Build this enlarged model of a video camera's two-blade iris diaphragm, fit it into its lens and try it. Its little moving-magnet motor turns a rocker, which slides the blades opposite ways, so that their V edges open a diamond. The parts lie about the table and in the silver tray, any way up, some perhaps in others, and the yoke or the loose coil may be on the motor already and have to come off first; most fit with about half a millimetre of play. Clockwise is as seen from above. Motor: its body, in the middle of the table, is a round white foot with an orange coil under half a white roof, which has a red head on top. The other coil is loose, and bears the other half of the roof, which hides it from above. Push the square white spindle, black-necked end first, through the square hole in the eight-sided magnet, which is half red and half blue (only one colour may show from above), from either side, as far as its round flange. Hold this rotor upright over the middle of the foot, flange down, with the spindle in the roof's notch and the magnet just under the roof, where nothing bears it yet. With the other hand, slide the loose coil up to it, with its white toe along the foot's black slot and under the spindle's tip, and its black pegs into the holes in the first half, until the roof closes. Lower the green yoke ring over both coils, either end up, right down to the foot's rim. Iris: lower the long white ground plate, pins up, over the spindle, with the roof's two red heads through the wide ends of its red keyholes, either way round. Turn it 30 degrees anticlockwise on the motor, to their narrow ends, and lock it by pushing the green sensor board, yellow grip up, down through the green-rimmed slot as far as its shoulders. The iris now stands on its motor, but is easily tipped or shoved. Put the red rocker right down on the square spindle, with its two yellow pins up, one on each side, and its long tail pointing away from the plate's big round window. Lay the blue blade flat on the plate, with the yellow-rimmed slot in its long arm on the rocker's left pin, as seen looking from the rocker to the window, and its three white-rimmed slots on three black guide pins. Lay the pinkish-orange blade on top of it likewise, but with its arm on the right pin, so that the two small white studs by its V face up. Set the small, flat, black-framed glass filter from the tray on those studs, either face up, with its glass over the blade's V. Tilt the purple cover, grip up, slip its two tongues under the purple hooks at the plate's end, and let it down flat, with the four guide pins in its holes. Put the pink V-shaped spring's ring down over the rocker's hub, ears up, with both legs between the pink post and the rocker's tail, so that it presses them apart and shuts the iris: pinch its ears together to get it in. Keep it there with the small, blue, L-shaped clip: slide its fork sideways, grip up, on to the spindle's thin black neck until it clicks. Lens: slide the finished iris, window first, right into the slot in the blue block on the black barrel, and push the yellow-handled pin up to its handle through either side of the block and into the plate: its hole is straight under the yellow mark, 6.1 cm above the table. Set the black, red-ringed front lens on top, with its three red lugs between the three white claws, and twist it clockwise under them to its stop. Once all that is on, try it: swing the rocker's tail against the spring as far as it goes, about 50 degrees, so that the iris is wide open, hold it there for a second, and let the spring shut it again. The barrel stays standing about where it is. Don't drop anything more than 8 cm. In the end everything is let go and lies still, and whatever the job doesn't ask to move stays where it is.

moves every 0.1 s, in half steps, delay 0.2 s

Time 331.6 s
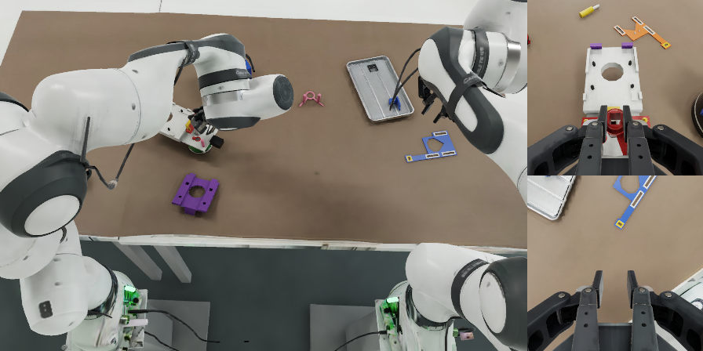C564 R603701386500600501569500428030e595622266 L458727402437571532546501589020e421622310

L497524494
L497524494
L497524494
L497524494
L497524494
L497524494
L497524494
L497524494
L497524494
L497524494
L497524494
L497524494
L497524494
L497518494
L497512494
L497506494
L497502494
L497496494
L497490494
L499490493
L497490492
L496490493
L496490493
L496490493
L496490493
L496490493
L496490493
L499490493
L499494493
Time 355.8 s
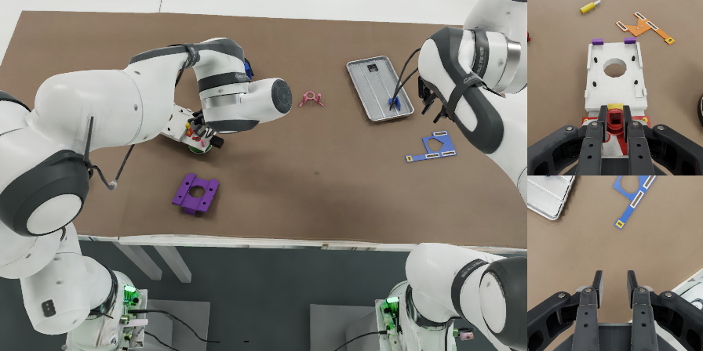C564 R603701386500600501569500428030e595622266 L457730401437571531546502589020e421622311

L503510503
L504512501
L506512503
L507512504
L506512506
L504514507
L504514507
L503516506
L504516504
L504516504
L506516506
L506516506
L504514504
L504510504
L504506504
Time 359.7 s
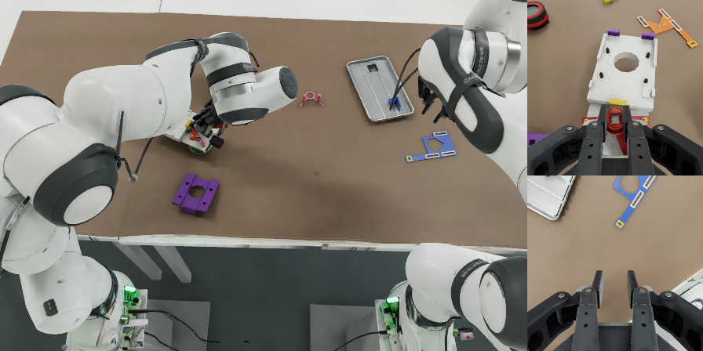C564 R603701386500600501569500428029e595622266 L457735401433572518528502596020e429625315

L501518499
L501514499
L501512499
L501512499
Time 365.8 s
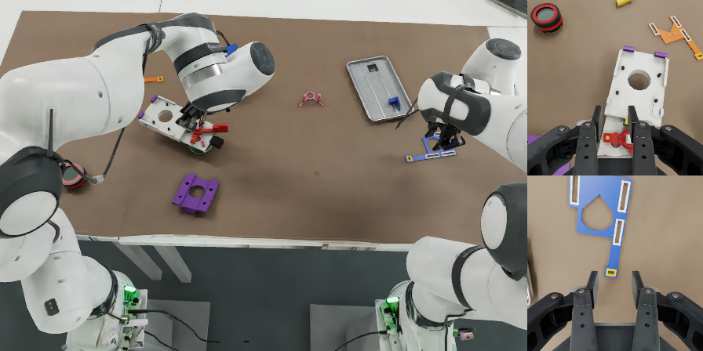C564 R619740391499600500531500405039e599618288 L450722396442581514524500597032e412620308

R517548497503512494500 L435484486494504475500
R514544497503512494500 L432482486494504472500
R513544496501512493500 L424480486494504472500
R511536494501510493500 L439484490496504476500
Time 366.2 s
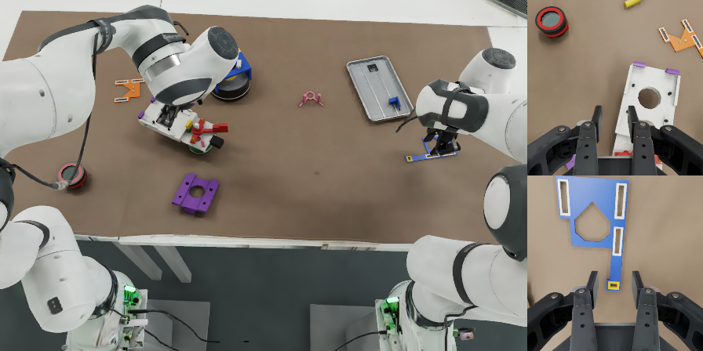C564 R621747392498600500523500403039e601618294 L439719394451586511523501597032e398619301

R510526496503506494500 L436482487496504473500
R510514496503504494500 L435482486496506473500
R510508496504502493500 L425478484496504470500
R510506496504502493500 L443484489497504475500
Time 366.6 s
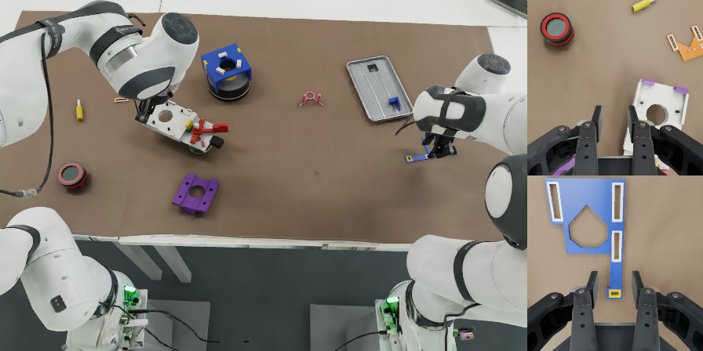C564 R621751392499600499518499402039e602618297 L428715393459591508522501598032e387620294

R510504496504500493500 L439480487497504475500
R507504493 L436478487497504472500
R504502493 L427476486497504472500
R503498494 L441480489499502476500
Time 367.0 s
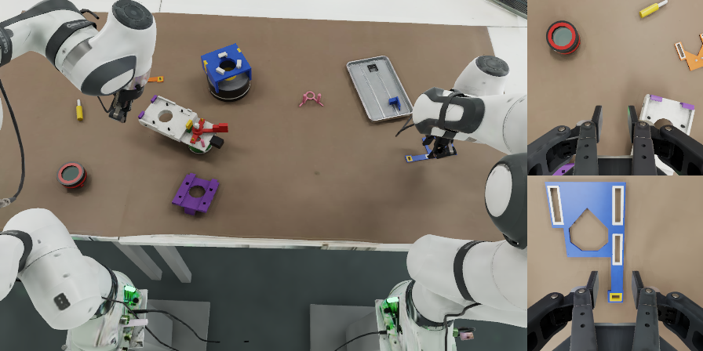C564 R622752392500600500518500402039e602618297 L417712391469595506521501598031e377623287

R503496497 L438478486499502476500
R501494499 L435476483496502476500
R501494499 L427472483494502475500
R501494499 L442476487496502479500
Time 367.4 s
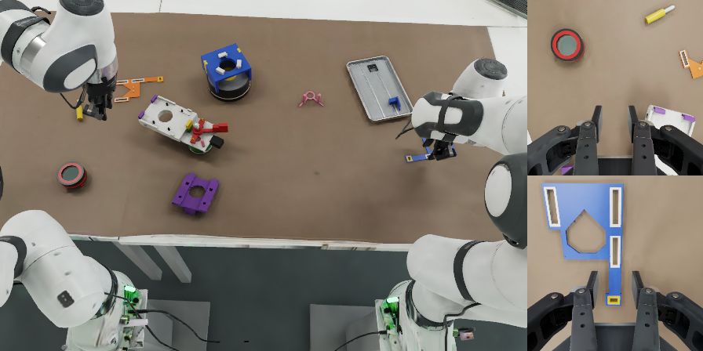C564 R622753391501600501518500402039e602618297 L407709390480598504520500598031e370627279

R500494497 L446474489497502480500
R500496497 L455472491499502484500
R500498497 L458472494499502484500
L459474496499502487500
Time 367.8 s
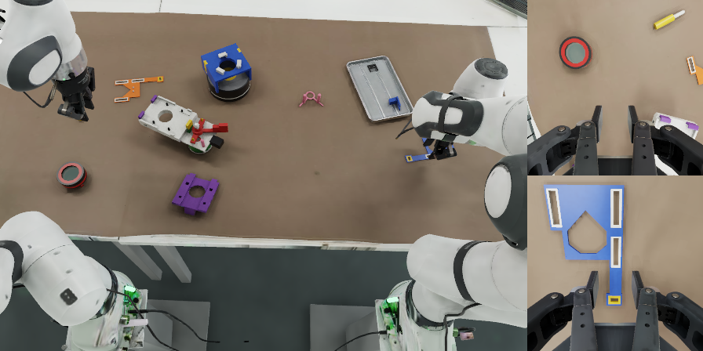C564 R622752392502600501518501402039e602618297 L397707388489599502520501598031e366630274

L469478497500502489500
L475478497499502490500
L479480499500502492500
L479480499500502492500
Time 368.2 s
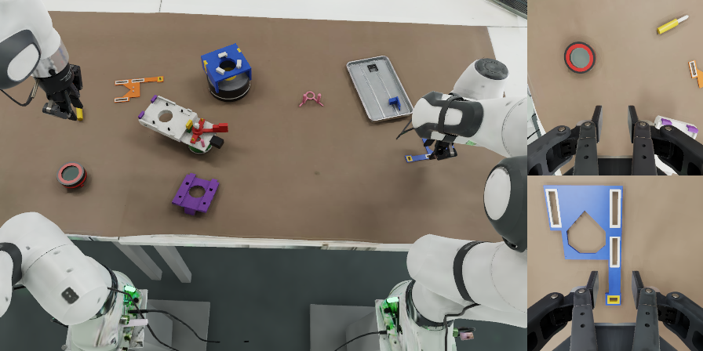C564 R622752391502600501518501402039e602618296 L392705387494600501519501598031e364632271

L476480499500502492500
L476480499500502492500
L475478497500502492500
L479480499500502492500
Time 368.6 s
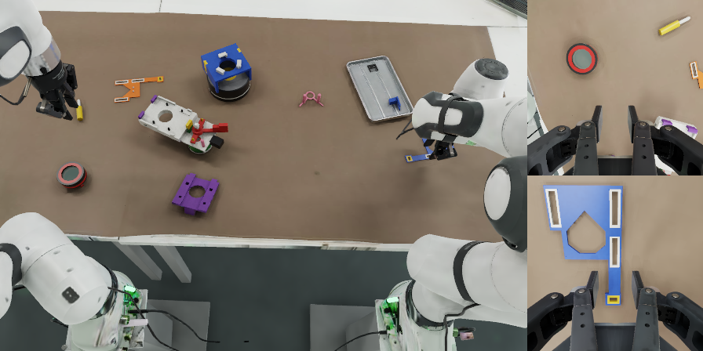C564 R622752391502600501518501402039e602618296 L390704387497600500519501598031e364632270

L486482500500502494500
L490484501
L493486501
L494486500
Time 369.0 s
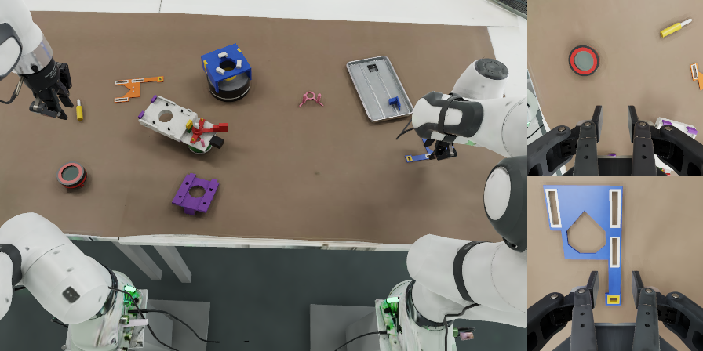C564 R622752391502600501518501402039e602618296 L388703386499600499519501598031e363633270

L494486500
L493488501
L494492500
L497496500
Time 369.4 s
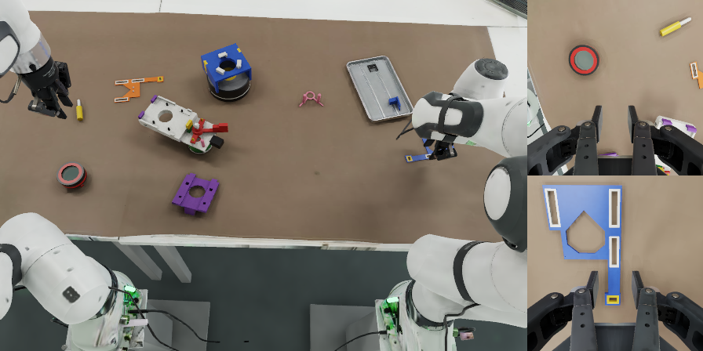C564 R622752391502600501518501402039e602618296 L387702386500600499520501598031e363633269

hold
hold
L501496499e507498496
L499490496501500501500e523492486
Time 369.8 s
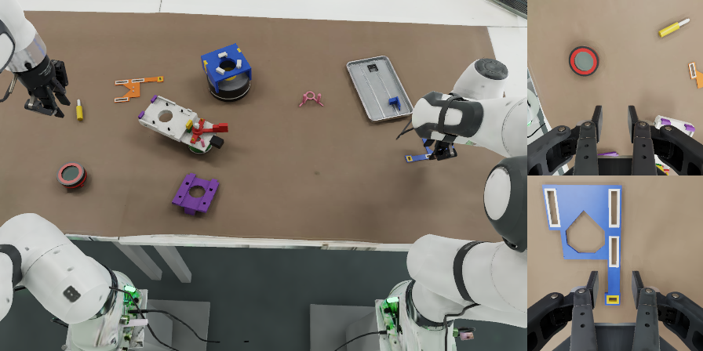C564 R622752391502600501518501402039e602618296 L387701387501600499520500598031e364633269

L496480493504500501500e548484475
L494474491e579476466
L492476491506498506500e610466466
L492488497504498507500e633460478
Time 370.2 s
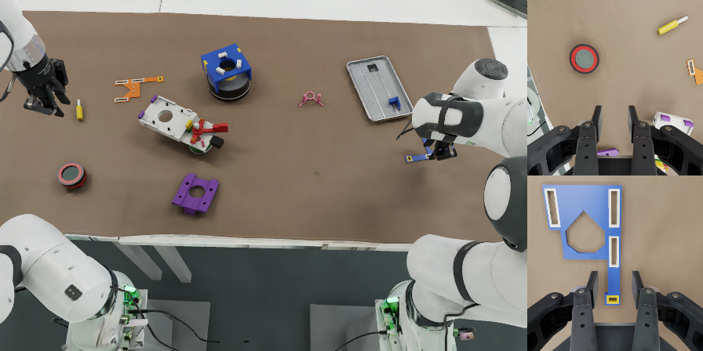C564 R622752391502600501518501402039e602618296 L388699385502600501521499598031e367632266

L493504507501498507500e647456495
L493522516499498507500e648458516
L491538523497498506500e640462536
L490546527494500503500e623468547
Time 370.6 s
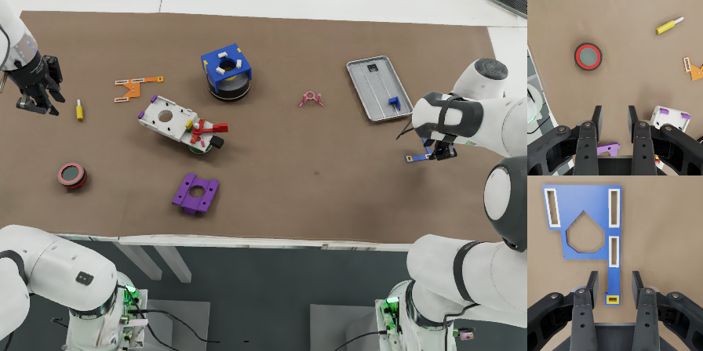C564 R622752391502600501518501402039e602618296 L388693382501600503521497598031e384628261

L489550528e600474553
L486546525496498501500e575480550
L487536521e549488538
L489524517e524492524
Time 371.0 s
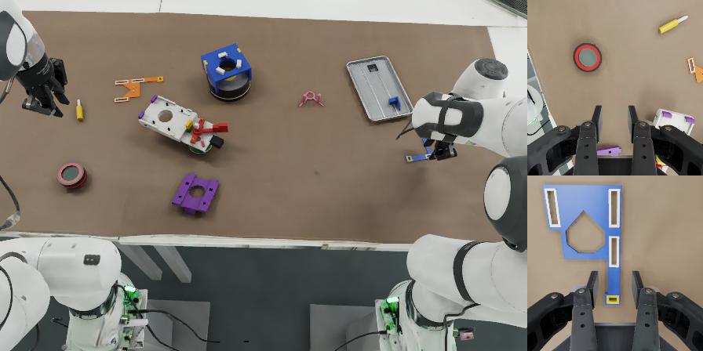C564 R622752391502600501518501402039e602618296 L388698384500600500521500598031e402624264

L491516514
L493510513
L494510511
L494510511
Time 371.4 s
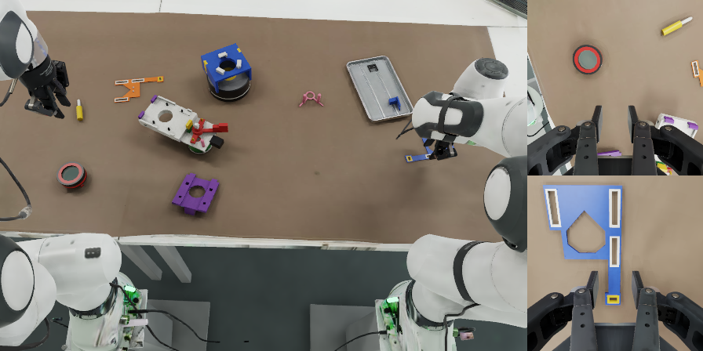C564 R622752391502600501518501402039e602618296 L388700385500600498520502598031e407623268

L496510510
L496508507
L496506504
L499502501
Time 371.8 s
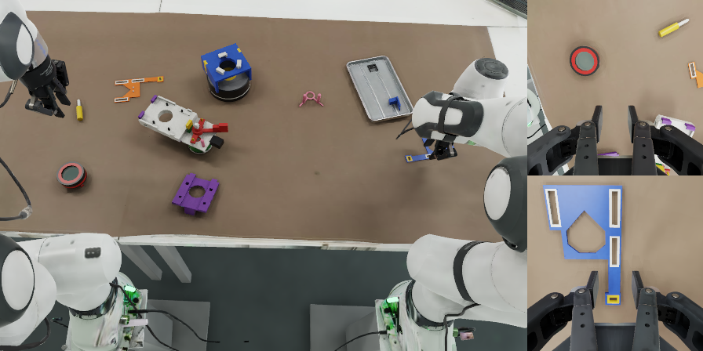C564 R622752391502600501518501402039e602618296 L387701386499600500520500598031e407623268

hold
hold
hold
R499512501
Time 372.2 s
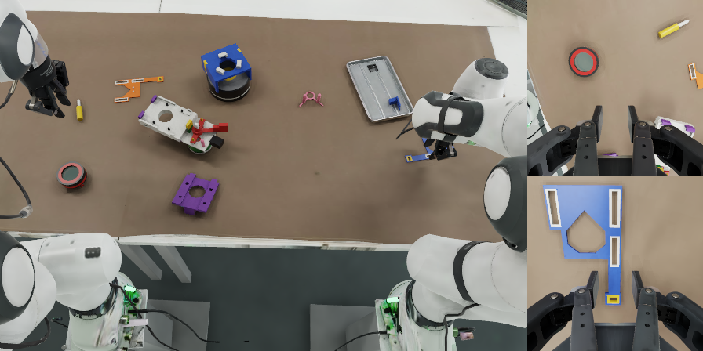C564 R622752391502600501518501402039e602618296 L387702387500600500520500598031e407623269

R499522501
R499526501
R500530503
R501528504
R503528506
R503522506
